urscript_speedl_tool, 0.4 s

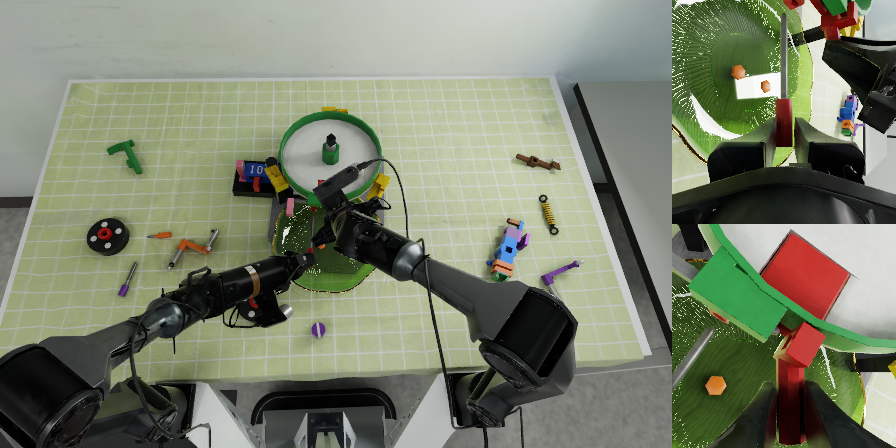R 33 735 343, -7 85 53, 84 -23 49, 14. L -33 754 254, 69 56 46, 61 -79 4, 14. Camera 868, 3 91 41, 100 -3 0

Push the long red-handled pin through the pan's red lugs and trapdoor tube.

speedl(in_tool([0.000, 0.000, 0.000, 0.00, 0.00, 0.00]), a=5) # right
rq_move(255) # right
speedl(in_tool([0.007, 0.001, 0.002, -0.05, 0.04, 0.11]), a=5) # left
rq_move(255) # left
